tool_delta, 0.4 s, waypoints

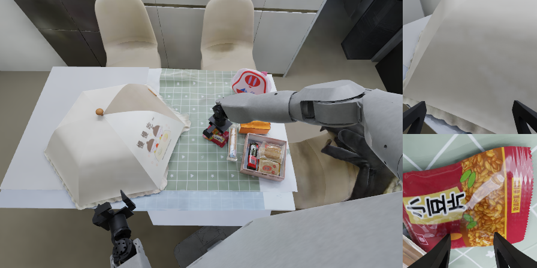R 92 937 475, 0 100 3, -72 -2 70, 44. L -346 794 100, -52 34 78, 83 0 55, 89. Base. Head -32 64. Camera 964, 0 90 43, 100 0 0

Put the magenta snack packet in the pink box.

R534490502502501531501 L500500500 B500500500 E501501
